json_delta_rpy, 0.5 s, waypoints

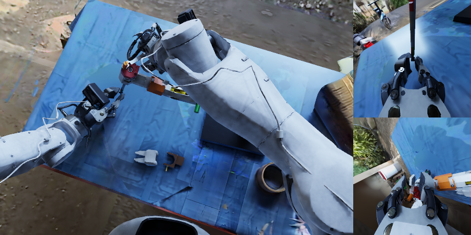R 588 127 226, 39 50 -77, -52 -57 -63, 35. L 532 218 51, 82 -52 -24, -57 -78 -26, 9. Camera 232 -15 857, 30 5 -95, 17 -98 0

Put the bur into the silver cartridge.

{"right": {"position": {"x": -0.4, "y": 0.0, "z": 0.0}, "rotation": {"roll": -0.1, "pitch": 0.0, "yaw": 0.0}, "grip": 0.28}, "left": {"position": {"x": 1.9, "y": -1.3, "z": 7.8}, "rotation": {"roll": 0.0, "pitch": 0.0, "yaw": 0.1}, "grip": 0.00}}
